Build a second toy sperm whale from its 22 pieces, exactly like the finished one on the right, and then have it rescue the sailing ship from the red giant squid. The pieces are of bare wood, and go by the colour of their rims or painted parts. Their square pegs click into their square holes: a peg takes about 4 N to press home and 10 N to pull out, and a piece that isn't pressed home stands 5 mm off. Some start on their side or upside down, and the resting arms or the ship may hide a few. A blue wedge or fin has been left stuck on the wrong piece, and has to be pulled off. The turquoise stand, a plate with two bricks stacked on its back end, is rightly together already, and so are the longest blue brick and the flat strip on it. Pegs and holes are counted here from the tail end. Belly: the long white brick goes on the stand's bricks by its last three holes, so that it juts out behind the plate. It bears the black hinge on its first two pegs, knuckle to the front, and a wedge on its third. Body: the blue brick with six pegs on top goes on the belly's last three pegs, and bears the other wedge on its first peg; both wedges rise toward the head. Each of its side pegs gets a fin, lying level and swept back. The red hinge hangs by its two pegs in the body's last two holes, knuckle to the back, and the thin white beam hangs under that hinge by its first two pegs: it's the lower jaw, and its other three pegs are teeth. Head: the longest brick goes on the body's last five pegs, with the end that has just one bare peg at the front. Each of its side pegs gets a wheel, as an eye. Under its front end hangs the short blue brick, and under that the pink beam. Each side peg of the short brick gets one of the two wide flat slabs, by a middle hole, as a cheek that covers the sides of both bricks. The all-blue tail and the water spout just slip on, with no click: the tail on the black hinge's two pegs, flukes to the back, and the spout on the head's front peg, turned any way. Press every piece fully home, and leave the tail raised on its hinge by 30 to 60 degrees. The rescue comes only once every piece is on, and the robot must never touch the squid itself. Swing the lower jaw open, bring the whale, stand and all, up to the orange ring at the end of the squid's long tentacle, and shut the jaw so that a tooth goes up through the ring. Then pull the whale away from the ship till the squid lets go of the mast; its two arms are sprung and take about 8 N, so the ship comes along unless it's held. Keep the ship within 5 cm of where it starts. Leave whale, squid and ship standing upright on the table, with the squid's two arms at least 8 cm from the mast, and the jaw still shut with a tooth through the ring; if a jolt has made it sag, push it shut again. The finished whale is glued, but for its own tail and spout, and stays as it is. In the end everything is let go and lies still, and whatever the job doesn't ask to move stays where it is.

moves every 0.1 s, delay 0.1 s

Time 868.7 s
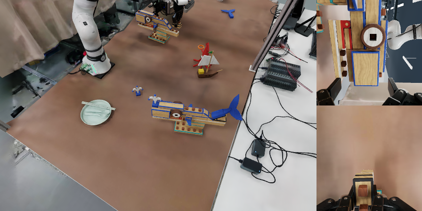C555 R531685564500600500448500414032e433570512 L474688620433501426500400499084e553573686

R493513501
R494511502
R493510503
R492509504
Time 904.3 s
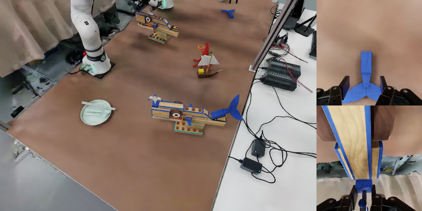C555 R455673609439570537448500415028e421564513 L670699679501594466400500494058e568574715

hold
hold
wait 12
R499503499
R499506499
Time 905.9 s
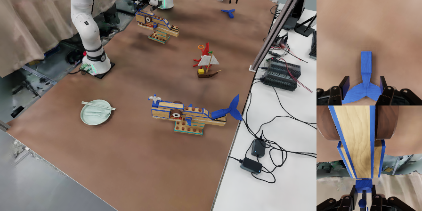C555 R455673609439570537448500415028e421564513 L670699679501594466400500495058e568574715

R499508499
R499507499
R500505499
R500503500
R501502500
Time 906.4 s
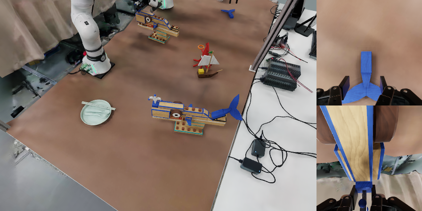C555 R454675609438569537448499415028e422565513 L670699679501594466400500495058e568574715

hold
R501502500
hold
hold
hold
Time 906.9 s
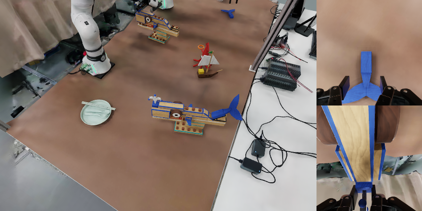C555 R455675609439570537448499415028e422565513 L670699679502594466400500495058e568574715

hold
hold
hold
hold
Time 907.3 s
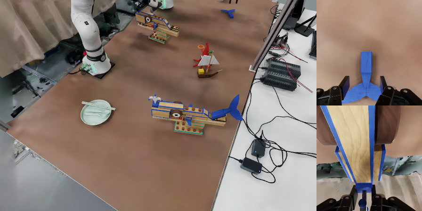C555 R455675609439570537448500415028e422565513 L670699679502594466400500495058e568574715

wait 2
R500502500
R501505501
R500507500
R500509500
R500508500
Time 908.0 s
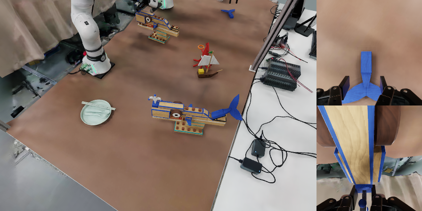C555 R455676609439570537448500415028e422565514 L670699679502594466400500495058e568574715

R500507500
R500505500
R500504500
R500504500
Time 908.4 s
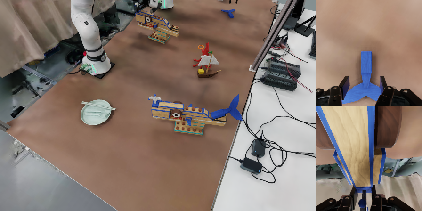C555 R455677609439570537448500415028e422565514 L670699679502594466400500495058e568574715

R500503500
R500502500
R500502500
L501514495498500500500
R500501500 L502528490
R500500500 L502542485496500500500
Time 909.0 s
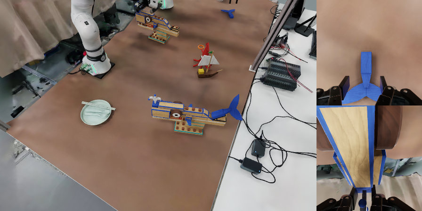C555 R454677609439570537448500415028e422565514 L669701679501594465400499495058e569576714

L503539486
R500500500500500500520 L504541484
R500500500500500500520 L506539484
R509489494500500500520 L507534483
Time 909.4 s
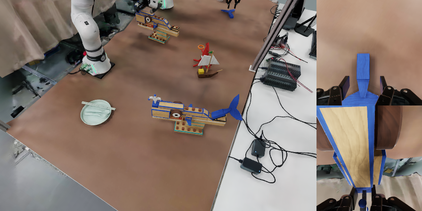C555 R454677609439570537448500415035e422565514 L668711676501593463400499495058e573579714

R519478489500500500513 L509531483
R522472487 L509525485
R527462484 L509519487
R527459483 L509515489
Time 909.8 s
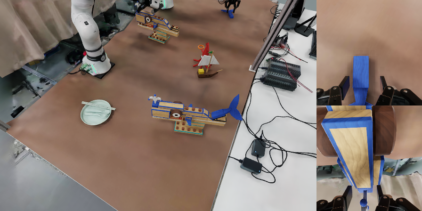C555 R460674606439569539446500416048e423565513 L668719673501593463400499495058e577583712

R524459482 L509512491
R516467485498498498500 L508509492
R513470486498498498500 L508507493
R510473487497498498500 L507506493
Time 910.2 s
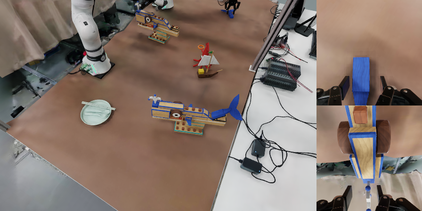C555 R466668604439568540447502415048e424565511 L669720672501593463400499495058e578585712

R509474487497498499500 L507506493
R509475487497499499500 L507506492
R508476488497499499500 L507506492
R507478488496499499500 L506506493
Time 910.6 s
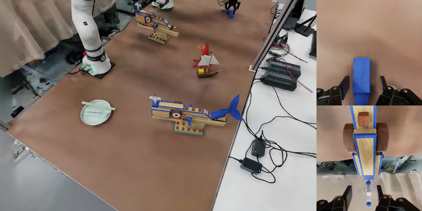C555 R469664602438568540447502415048e424565510 L669721672501593463400499495058e578585712

R506478489496499499500 L505505495
R506478489496499499500 L505504496
R506478489496499499500 L504504497
R505481490496500499500 L503503497
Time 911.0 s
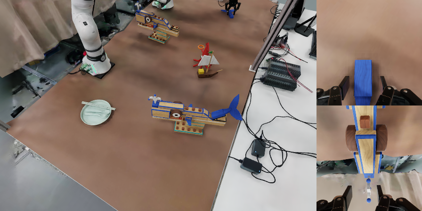C555 R470662601438568540448502415048e424565510 L670722671501593463400499495058e579586712

R503483491496500499500 L501502499
R501485492496500499500
R500486493496499499500
R500486493496499499500
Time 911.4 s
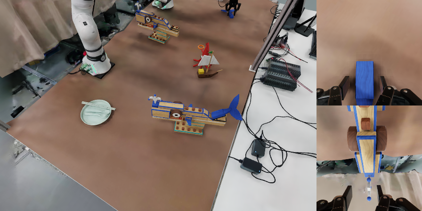C555 R471661601438568540447503415048e424565510 L671722670502593463400500495058e579587711

R500486493496499499500
R500486494496500499500
R500490496
R499495497
